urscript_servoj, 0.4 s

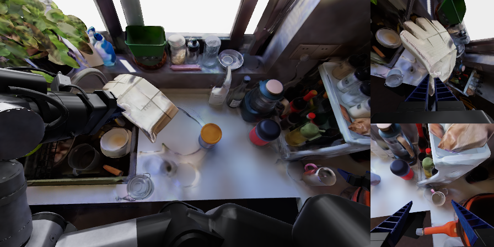R joints 45 -96 -70 -136 -96 64 -62, 343 -318 291, 54 15 -83, 25 -97 -1, 103. L joints 68 77 113 -100 125 98 32, 222 471 457, 55 -12 -82, 71 -46 54, 15. Camera 71 251 909, 36 8 -93, 32 -95 4
servoj([0.7920, -1.6721, -1.2153, -2.3702, -1.6825, 1.1246, -1.0872]) # right
rq_move(0) # right
servoj([1.1790, 1.3421, 1.9727, -1.7432, 2.1747, 1.7176, 0.5542]) # left
rq_move(218) # left

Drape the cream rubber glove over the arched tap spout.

servoj([1.2234, 1.3202, 1.9982, -1.6754, 1.9281, 1.6272, 0.5899]) # left
rq_move(255) # left
